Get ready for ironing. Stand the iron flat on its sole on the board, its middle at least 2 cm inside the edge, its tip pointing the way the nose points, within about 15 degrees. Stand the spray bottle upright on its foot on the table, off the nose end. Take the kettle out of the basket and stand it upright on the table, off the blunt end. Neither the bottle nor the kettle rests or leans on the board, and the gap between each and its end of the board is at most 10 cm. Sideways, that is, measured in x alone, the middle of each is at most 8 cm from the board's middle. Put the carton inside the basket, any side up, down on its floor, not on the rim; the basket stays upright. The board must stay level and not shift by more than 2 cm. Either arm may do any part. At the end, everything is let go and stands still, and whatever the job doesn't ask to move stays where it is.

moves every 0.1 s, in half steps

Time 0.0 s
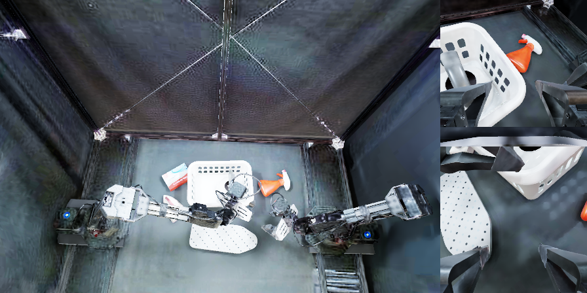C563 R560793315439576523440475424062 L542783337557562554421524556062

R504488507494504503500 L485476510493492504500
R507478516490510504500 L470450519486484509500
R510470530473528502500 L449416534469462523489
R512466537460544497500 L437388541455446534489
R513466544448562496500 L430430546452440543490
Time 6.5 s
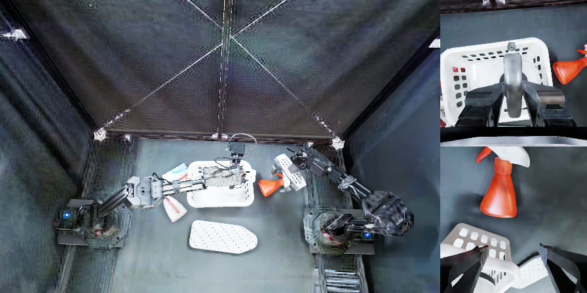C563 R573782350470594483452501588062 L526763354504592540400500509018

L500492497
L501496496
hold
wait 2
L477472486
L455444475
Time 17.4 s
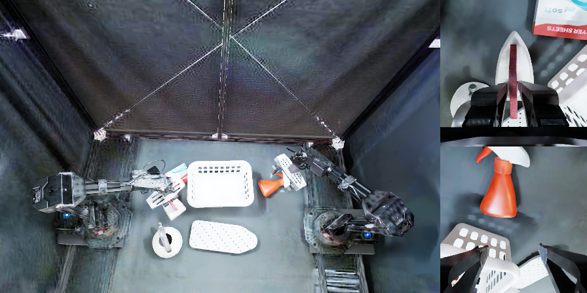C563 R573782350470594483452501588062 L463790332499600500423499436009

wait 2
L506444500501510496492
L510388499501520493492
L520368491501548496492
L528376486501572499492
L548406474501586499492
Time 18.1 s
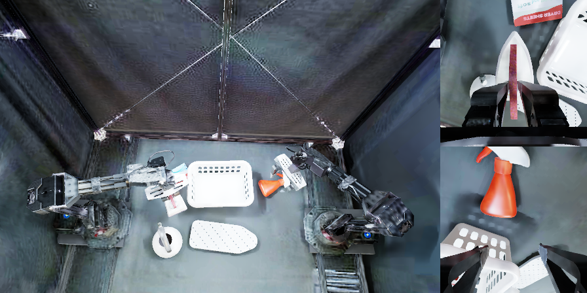C563 R573782350470594483452501588062 L468769331502600500407502464009

L562428466500590500492
L577462456500590503492
L586486447500592503492
L590508443501592501492
L590522440501592501492
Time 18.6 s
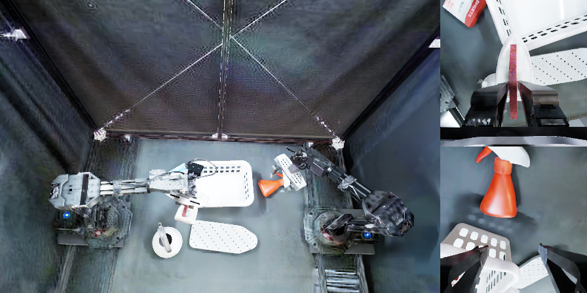C563 R573782350470594483452501588062 L484764323500600499404500528009

L586534441500590500492
L583538444500590500492
L580542447500590497492
L580546447500590497492
L575552450500590497492
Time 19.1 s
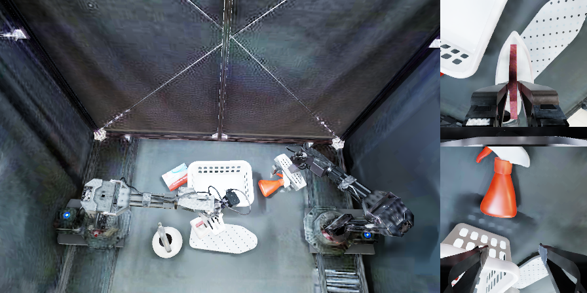C563 R573782350470594483452501588062 L502774311497600499447499585009

L570558451500590497492
L558568459499586496492
L549574464499580496492
L527572476499552496492
L507564484499526496492
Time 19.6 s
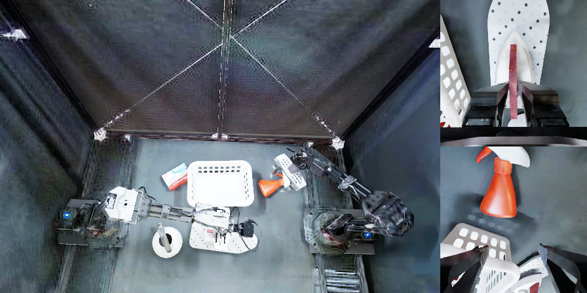C563 R573782350470594483452501588062 L514793302497600499508501600009

L496542493500510497492
L491524497
L496512499
L497516500
L497510500
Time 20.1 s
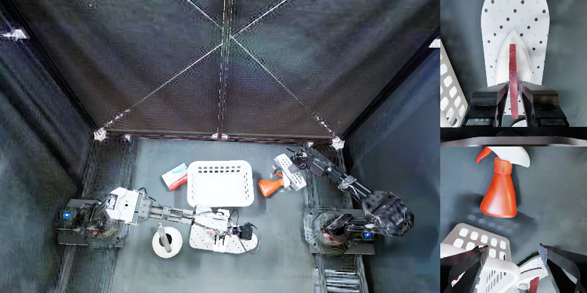C563 R573782350470594483452501588062 L514797302498600500510501599009

L497504500500502497492
L500502500500502497536
L497504500499502499536
L497502500499502499527
L494500500500502500508
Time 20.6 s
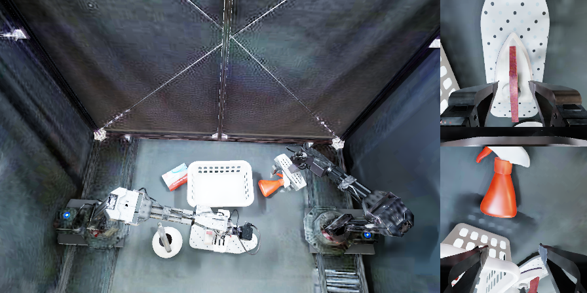C563 R573782350470594483452501588062 L514797301499600499511501599043

L496500501
L494500500
L494498500
L497496500
L500494500
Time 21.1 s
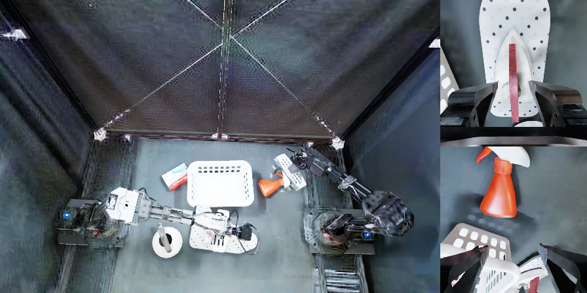C563 R573782350470594483452501588062 L513798302498600500511501599043

L500494500
L501492499
L501492499
L501492501
L501494501
L501496501
hold
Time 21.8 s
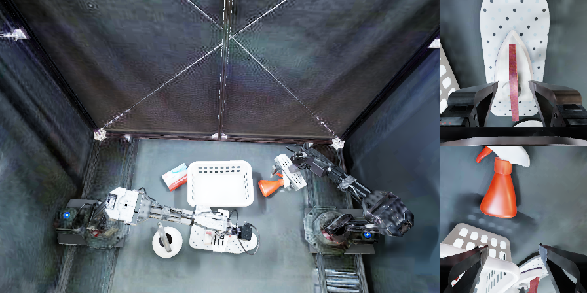C563 R573782350470594483452501588062 L513798302498600500511501599043

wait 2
R521532513499504499500 L503450500500500497500
R544566527496510496500 L504402499
R567604543494524494500 L479402502
R575624552494536494500 L451432505
R548596542499526499500 L395466512500500500500
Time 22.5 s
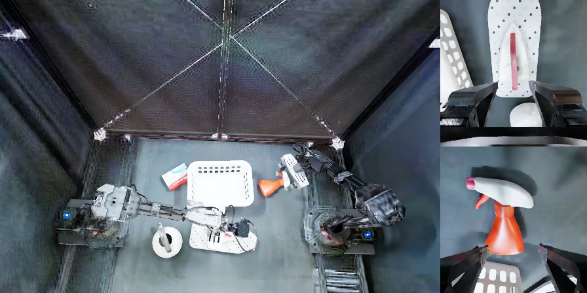C563 R584798358470594486465503594062 L507783302500600499511501599043

R520562528501510501500 L352488517
R499516513 L391498514
R494490506503498503500 L446504506
R496486504 L496514499
R496488504 L520516497
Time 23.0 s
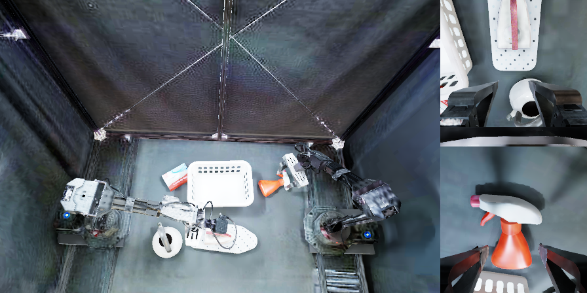C563 R585802361469594487467502594062 L491780304501600499511501599043

R497492503 L520514497
R497494503 L514514497
R497494503 L510512499
R497494503 L507514499
R497496503 L507512499
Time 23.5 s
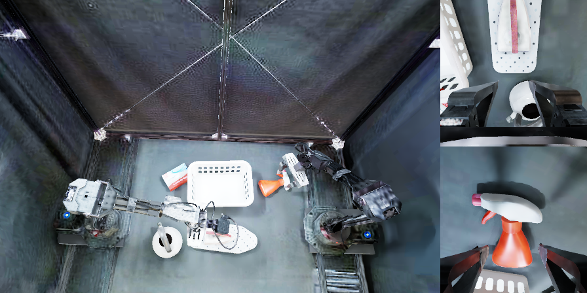C563 R585801361468594487467501594062 L493780304501600499511501599043

L507512499
L506508497
L504506499
hold
hold
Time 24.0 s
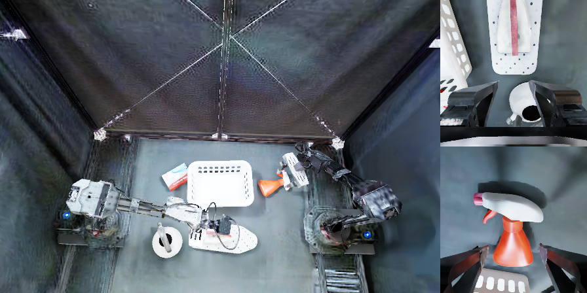C563 R585801361468594488467501594062 L494782304499600499511501599043

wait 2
R491530497
R482558493499502501500
R480570486
R483568480
R493544484
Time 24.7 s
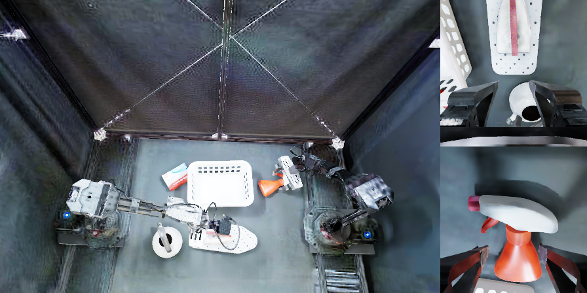C563 R581810362466594489468499595062 L494782304499600499511501599043

R498524487
R504514487
R504512487
R504510487
R504510487
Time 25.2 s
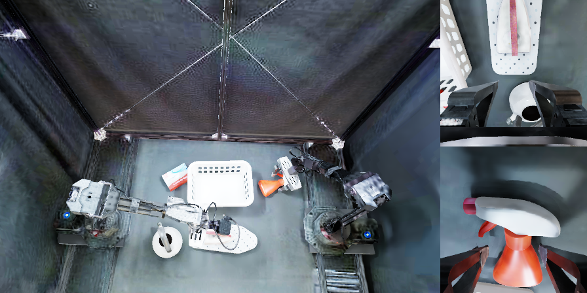C563 R580812361466594489469500595062 L494782304499600499511501599043

R503508489499498499460
R501504493499500499460
R500502497499500499460
R501502499500500500464
R501502499500500500465
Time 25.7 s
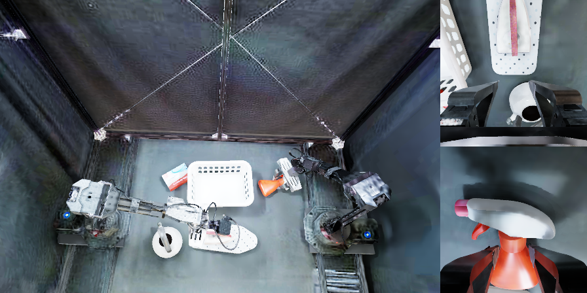C563 R581813360467594488468501595036 L494782304499600499511501599043

R501502499499500499465
R497456500501500501490
R493410504504498504490
R493390510507498504490
R494394511506498503490
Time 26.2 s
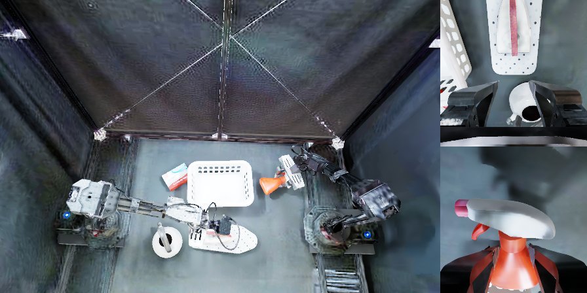C563 R580800359466593488467501594036 L494782304499600499511501599043

R500450508503500500490
R503502506500502497490
R504514507
R503508506
hold
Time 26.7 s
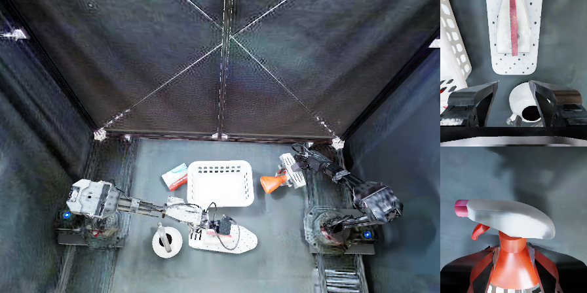C563 R581799359467594488467501595035 L494782304499600499511501599043

R501498504
R501498504
R500498503
R500498503
R499498504
R499498504
hold
R497476475507494490490
R494454449513488479490
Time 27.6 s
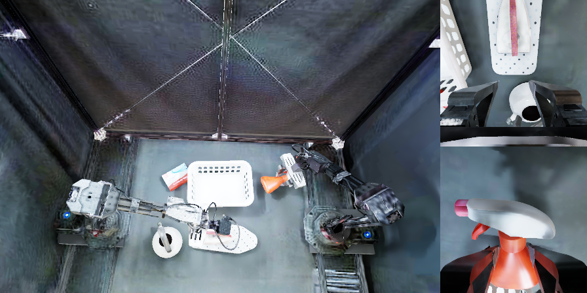C563 R581797358471595490468501595036 L494782304499600499511501599043

R487446434519474460490
R488454432524466445490
R490462436528462438490
R492466436531462438490
R494468435535462439490
